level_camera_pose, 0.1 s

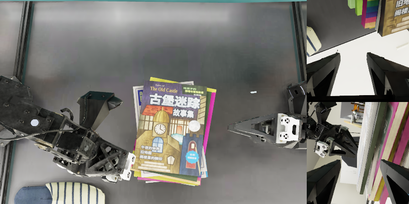R 177 608 103, -99 -3 14, -1 99 13, 47. L -97 605 5, 30 91 -27, 93 -35 -15, 31. Camera 809, -2 97 25, 100 2 0
R544652276401497514499599513047 L476651251530591473593465485031

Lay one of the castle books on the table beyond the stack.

R545653275401497512498600509047 L480647258528593478594468486036
